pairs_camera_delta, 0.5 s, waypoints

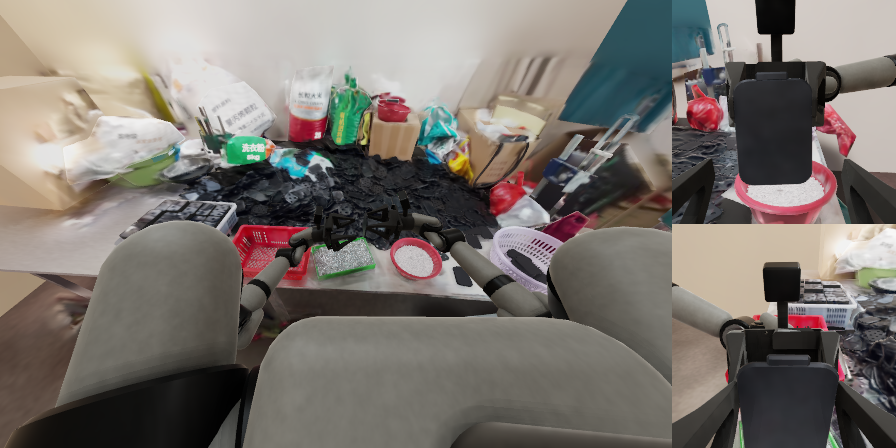R 106 -9 605, -100 -2 1, 2 -71 70, 54. L 54 16 626, 97 -16 -20, -2 72 -69, 75. Base. Camera 677, 0 -70 -72

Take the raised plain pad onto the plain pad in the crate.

R: rotation rx=-0.1 ry=+0.1 rz=+0.0 grip=-11 | L: position x=+17 y=-5 z=+0 rotation rx=+0.1 ry=+0.0 rz=+0.0 grip=+1 | base forward=+0 left=+0 turn_left=+0.0
